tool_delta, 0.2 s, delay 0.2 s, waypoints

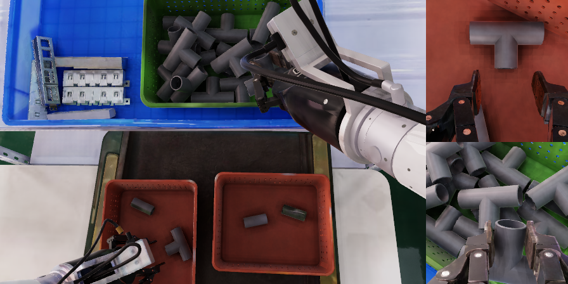R 48 473 253, -36 68 64, 84 -6 54, 23. L -174 790 -35, 42 89 20, 43 0 -90, 42. Camera 896, -6 96 27, 100 6 0

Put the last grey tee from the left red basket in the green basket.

R499496520491498514477 L499504545497501499499
